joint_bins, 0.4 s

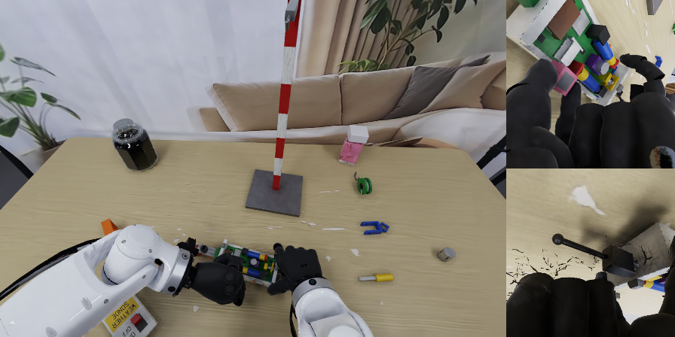R joints -109 -76 63 -108 -90 17 23, 357 -83 26, 13 48 -87, -96 27 1, 71, tips -15 -97 213, 1 -190 207, -4 -128 129, 4 -129 100, 23 -132 101. L joints 71 -51 -41 -92 151 -26 55, 343 44 41, 38 -10 -92, -24 -97 0, 19, tips -10 146 192, -1 164 183, -21 139 96, -6 135 87, 10 128 81. Camera 161 -12 621, 68 1 -74, 0 -100 -1

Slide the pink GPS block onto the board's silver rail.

128 128 128 128 128 128 128 70 128 128 128 128 128 128 128 128 128 128 128 128 128 128 128 128 128 127 129 126 129 128 0 128 128 128 128 128 128 128 128 128 128 128 128 128 128 128
